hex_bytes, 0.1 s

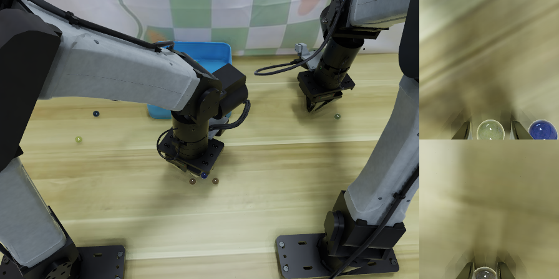R 253 535 429, -1 100 -1, 96 1 28, 13. L -23 533 262, -1 100 -2, 89 0 -45, 22. Camera 548, 2 85 53, 100 -2 0

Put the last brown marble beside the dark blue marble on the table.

82C8107B97EE81F800E898268127BC7ED82E800C78
